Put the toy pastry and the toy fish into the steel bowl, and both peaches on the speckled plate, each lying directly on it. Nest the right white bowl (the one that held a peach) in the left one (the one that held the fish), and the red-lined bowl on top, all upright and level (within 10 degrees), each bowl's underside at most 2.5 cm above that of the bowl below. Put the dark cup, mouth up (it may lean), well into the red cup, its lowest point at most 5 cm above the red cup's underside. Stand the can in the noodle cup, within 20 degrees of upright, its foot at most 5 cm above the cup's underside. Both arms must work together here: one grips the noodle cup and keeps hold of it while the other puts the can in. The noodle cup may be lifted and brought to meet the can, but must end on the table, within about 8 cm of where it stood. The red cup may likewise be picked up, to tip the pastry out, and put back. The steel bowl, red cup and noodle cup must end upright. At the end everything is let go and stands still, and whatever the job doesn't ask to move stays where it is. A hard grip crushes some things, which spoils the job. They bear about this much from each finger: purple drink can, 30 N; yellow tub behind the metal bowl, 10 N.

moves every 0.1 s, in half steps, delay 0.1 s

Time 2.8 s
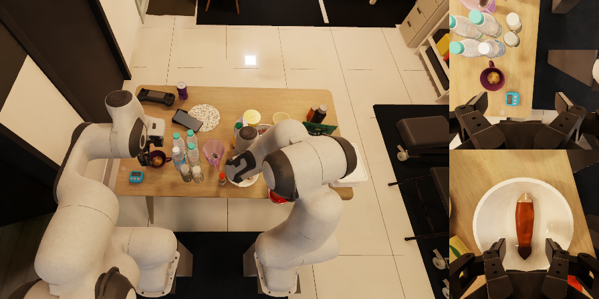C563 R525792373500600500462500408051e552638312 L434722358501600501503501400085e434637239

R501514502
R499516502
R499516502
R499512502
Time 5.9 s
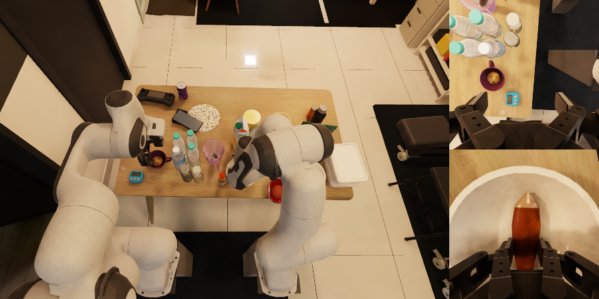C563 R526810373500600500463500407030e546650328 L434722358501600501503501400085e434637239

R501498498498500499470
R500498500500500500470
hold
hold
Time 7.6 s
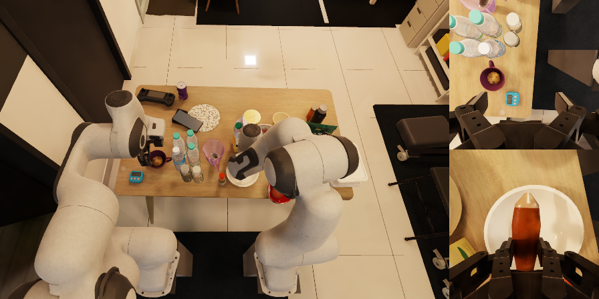C563 R531791377500600500467500406030e554638312 L434722358501600501503501400085e434637239

R550484541499490502490
R548482540498490499490
R549482538498488499490
R548484540498488499490
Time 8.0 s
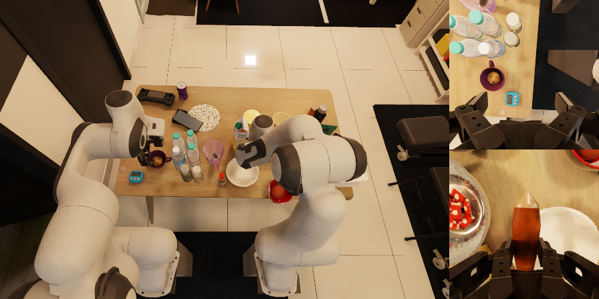C563 R541788385500600500475500403030e558638313 L434722358501600501503501400085e434637239

R550484542500488500490
R546488548499488502490
R543490551498490501490
R538490553498490499490
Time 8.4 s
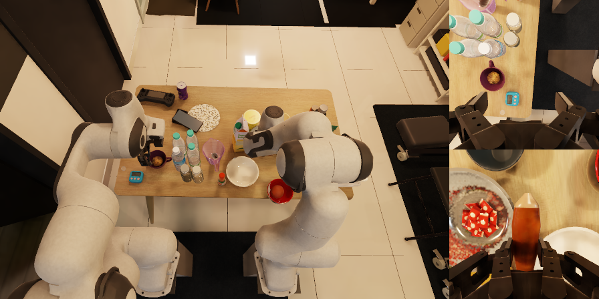C563 R551784394500600500483500401030e561639314 L434722358501600501503501400085e434637239

R534490559500488500490
R526492558500488500490
R523496561498488499490
R510498541498494499490
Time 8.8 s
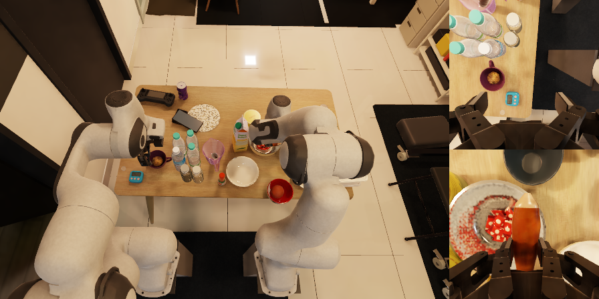C563 R558782406500600501491501400030e564642318 L434722358501600501503501400085e434637239

R504498535498494499490
R503500532500494500490
R504498541500494500490
R503502530
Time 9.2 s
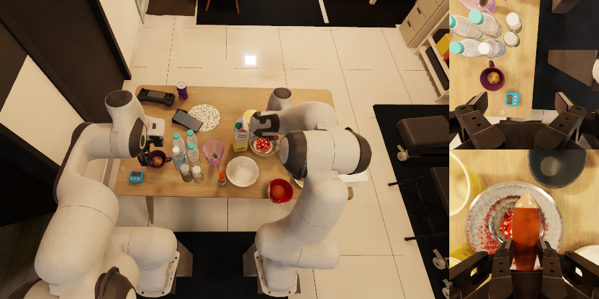C563 R559781413500600500496500400030e565644322 L434722358501600501503501400085e434637239

R500502521498496499490
R499500518
R497502518
R497502516500498500490
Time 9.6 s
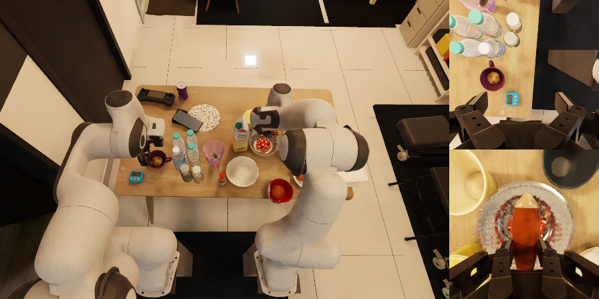C563 R559781418500600500498500400030e566647325 L434722358501600501503501400085e434637239

R497502516
R499502516500496500490
R499502516
R499502510
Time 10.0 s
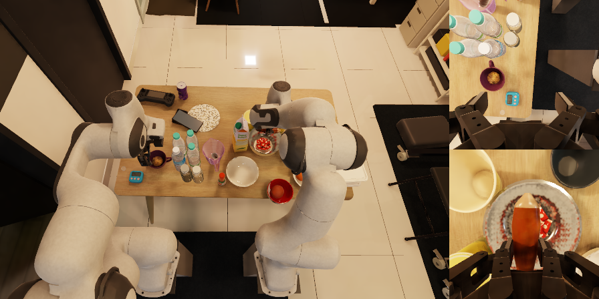C563 R558781421499600500500500400030e566648327 L434722358501600501503501400085e434637239

R499502504
hold
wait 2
R501526502
R503550505
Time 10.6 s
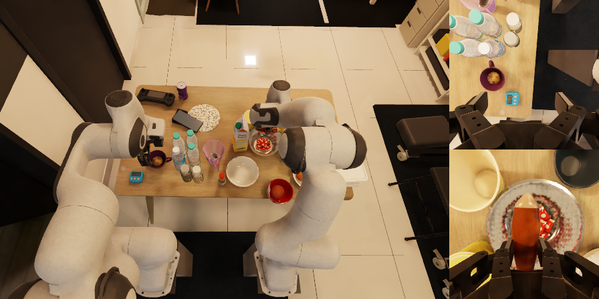C563 R558782422499600500500500400030e566649328 L434722358501600501503501400085e434637239

R503570509
R503564509
R502534507
R502526507
